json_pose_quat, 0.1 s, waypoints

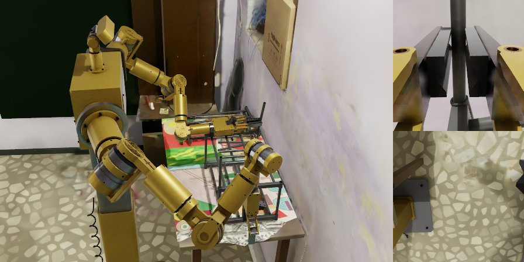R 441 -464 268, 3 2 -100, -2 -100 -2, 91. L 650 216 274, 100 5 2, 6 -97 -24, 10. Camera 122 -1490 1426, 11 82 -56, 99 -13 0
{"right": {"position": [0.441, -0.464, 0.268], "rotation": [0.010, -1.000, 0.010, -0.013], "gripper": 0.091}, "left": {"position": [0.650, 0.216, 0.274], "rotation": [0.104, -0.697, 0.064, -0.707], "gripper": 0.010}}

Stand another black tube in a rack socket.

{"left": {"position": [0.650, 0.226, 0.272], "rotation": [0.060, -0.702, 0.015, -0.710], "gripper": 0.000}}
